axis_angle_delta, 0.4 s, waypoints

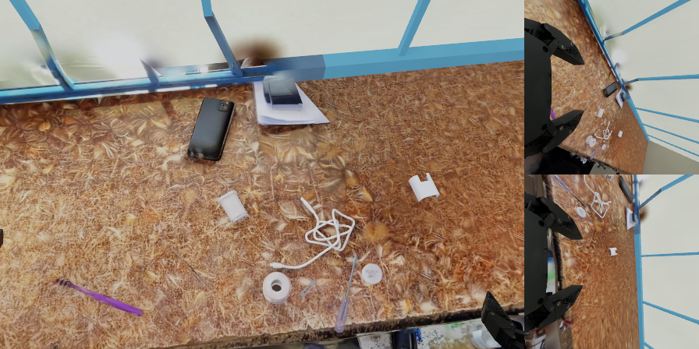R 369 -352 114, 78 17 -61, 23 -97 1, 103. L 267 435 259, 74 -33 -58, -40 -92 1, 103. Camera 165 22 740, 45 11 -89, 23 -97 0

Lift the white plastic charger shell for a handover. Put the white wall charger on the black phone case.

right position: 2.3 1.3 -0.9; rotation: -0.01 0.34 0.94 2.3; gripper: 7.2
left position: 1.4 -2.5 -1.9; rotation: 0.27 0.31 -0.91 2.6; gripper: 9.0
